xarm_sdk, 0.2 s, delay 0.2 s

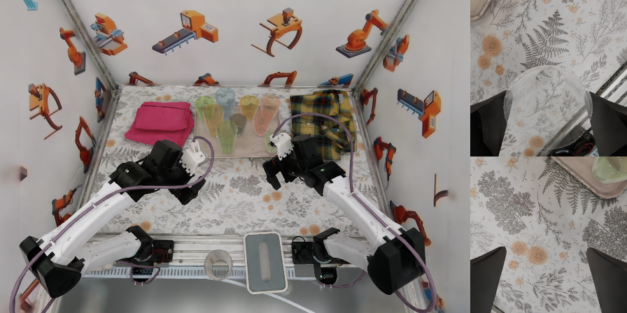R 254 -160 127, 51 44 -74, 64 -76 -1, 95. L 181 147 171, 38 -45 -81, -76 -64 0, 84. Camera -137 -6 946, 48 0 -88, 1 -100 0
right.set_servo_cartesian([253.9, -159.6, 127.1, -179.0, -42.2, 39.5])
right.set_gripper_position(848)
left.set_servo_cartesian([181.2, 146.6, 171.5, 179.7, -36.0, -49.7])
left.set_gripper_position(751)

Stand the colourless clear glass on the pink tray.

right.set_servo_cartesian([181.4, -138.2, 141.5, -179.7, -44.8, 55.8])
right.set_gripper_position(850)
left.set_servo_cartesian([237.5, 133.7, 183.1, 179.9, -39.0, -49.6])
left.set_gripper_position(382)
